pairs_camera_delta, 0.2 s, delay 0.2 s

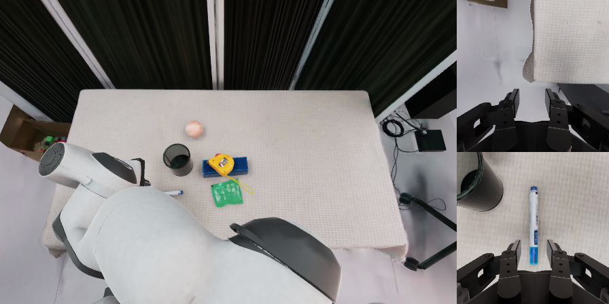R -261 121 767, 24 33 91, 9 93 -36, 35. L -597 162 569, -2 37 93, 100 0 3, 35. Camera 840, 2 -36 -93

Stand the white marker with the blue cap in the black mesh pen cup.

R: position x=-1 y=+14 z=+39 rotation rx=+0.2 ry=-0.6 rz=+0.6 grip=-1 | L: position x=+3 y=-2 z=+0 rotation rx=+0.4 ry=+0.2 rz=-0.2
